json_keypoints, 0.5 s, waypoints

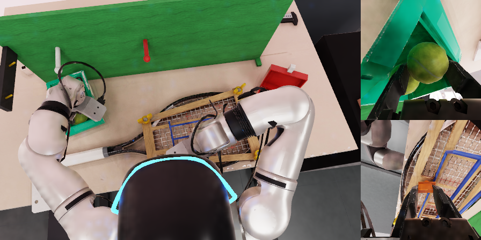R 165 -72 71, 0 0 -100, 93 36 0, 28. L 330 291 39, -2 31 -95, -90 42 15, 59. Camera 59 -4 692, 31 -4 -95, -11 -99 0
{"right": {"points": [164.9, -72.2, 191.5, 142.4, -80.7, 71.5, 187.2, -63.7, 71.5]}, "left": {"points": [331.7, 254.4, 153.0, 294.5, 307.8, 44.8, 365.1, 274.8, 32.9]}}

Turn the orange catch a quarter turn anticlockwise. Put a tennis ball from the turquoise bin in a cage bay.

{"right": {"points": [165.0, -75.0, 191.5, 153.1, -88.5, 71.4, 178.4, -60.7, 71.6]}, "left": {"points": [331.1, 253.4, 158.1, 298.1, 304.9, 49.2, 360.2, 276.1, 38.8]}}
